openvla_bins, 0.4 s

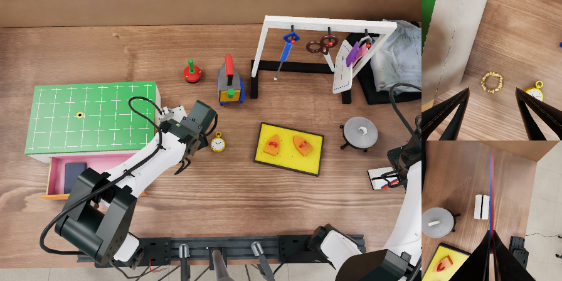R 478 84 723, 46 30 84, 19 89 -42, 5. L -81 3 881, -13 -1 99, 93 -35 12, 75. Camera 903, 0 -32 -95

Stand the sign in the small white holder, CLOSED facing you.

129 126 148 130 129 132 0 128 128 128 128 128 128 202
